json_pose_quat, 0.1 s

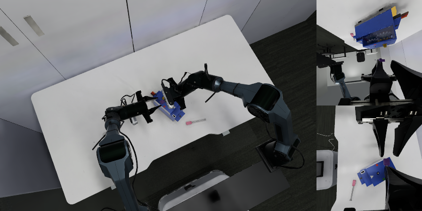R 391 -5 174, 12 46 -88, 99 -2 12, 3. L 396 47 172, 1 -89 -46, 99 -5 11, 31. Camera 132 192 1229, 23 -13 -96, -43 -90 2
{"right": {"position": [0.391, -0.005, 0.174], "rotation": [0.124, -0.681, -0.690, -0.212], "gripper": 0.003}, "left": {"position": [0.396, 0.047, 0.172], "rotation": [0.391, 0.640, 0.567, -0.341], "gripper": 0.031}}

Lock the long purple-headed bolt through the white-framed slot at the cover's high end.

{"right": {"position": [0.392, -0.008, 0.170], "rotation": [0.121, -0.686, -0.687, -0.210], "gripper": 0.000}, "left": {"position": [0.396, 0.047, 0.173], "rotation": [0.391, 0.638, 0.569, -0.342]}}
